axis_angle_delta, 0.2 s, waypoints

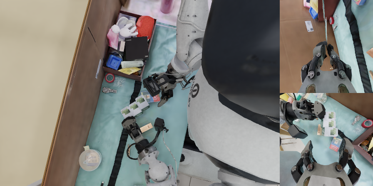R 217 -28 158, 40 65 -65, 70 -67 -24, 92. L 294 89 120, 67 -67 -31, -21 22 -95, 2. Camera 233 123 1148, 4 -15 -99, -97 -24 0

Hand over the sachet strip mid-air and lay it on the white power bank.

right position: 0.1 -0.1 -0.1; rotation: -0.63 0.44 -0.64 0.4; gripper: 9.2
left position: 0.1 0.5 0.4; rotation: -0.74 -0.02 0.67 0.4; gripper: 0.0
